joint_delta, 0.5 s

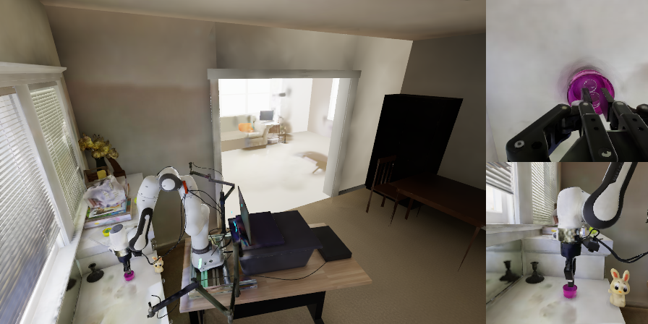R joints -18 11 23 -146 -20 155 10, 448 56 -154, 0 -5 -100, -24 97 -5, 17. Camera -70 1235 1011, -16 -91 -37, -98 18 0

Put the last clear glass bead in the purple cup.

R505538484513467521522486
